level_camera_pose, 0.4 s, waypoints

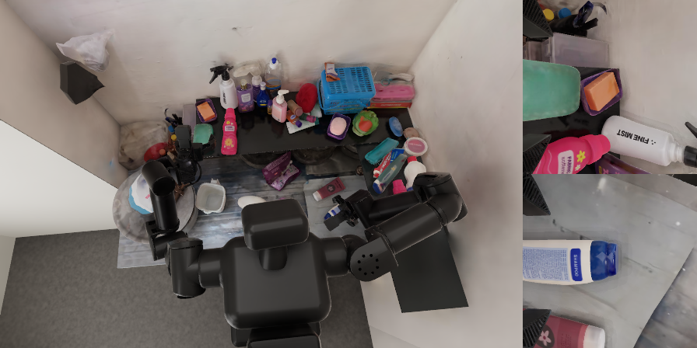R 354 1324 287, 4 98 18, -53 -14 84, 99. L -271 1040 542, 1 59 81, 100 -2 1, 103. Camera 1391, -2 94 34, 100 2 0
R588831322504598518447486584099 L432760386501559581600498501103

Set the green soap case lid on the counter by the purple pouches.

R588831322504598518447486584098 L434760386500559581600499501103
